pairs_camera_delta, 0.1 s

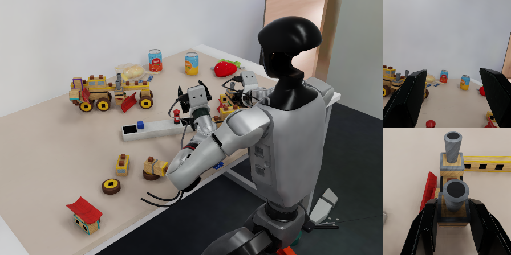R 166 -100 1412, -32 -2 95, 95 -7 32, 31. L -5 -126 1192, -29 -80 52, 96 -28 10, 58. Camera 754, -1 -84 -54

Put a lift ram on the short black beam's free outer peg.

R: position x=+2 y=+12 z=+2 rotation rx=-2.0 ry=+0.2 rz=-1.9 grip=-14 | L: position x=+0 y=+0 z=+0 rotation rx=+0.1 ry=-0.1 rz=+0.1 grip=+1
